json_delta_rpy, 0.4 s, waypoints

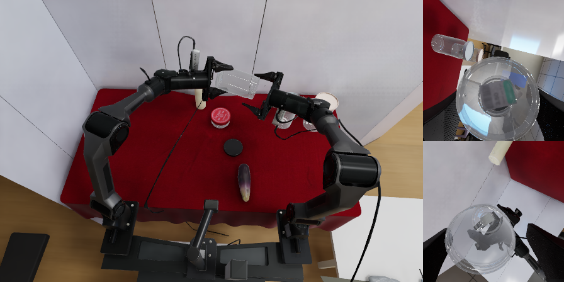R 382 -144 330, 54 81 -24, -77 35 -54, 98. L 425 -56 338, 29 -93 -21, 28 -13 95, 82. Camera -195 -33 976, 50 3 -87, 5 -100 0

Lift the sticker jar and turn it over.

{"right": {"position": {"x": 5.4, "y": 9.7, "z": 4.9}, "rotation": {"roll": -0.1, "pitch": -0.9, "yaw": 0.6}, "grip": 1.00}, "left": {"position": {"x": -4.1, "y": -3.5, "z": -0.6}, "rotation": {"roll": 0.2, "pitch": -0.1, "yaw": -0.7}, "grip": 0.69}}
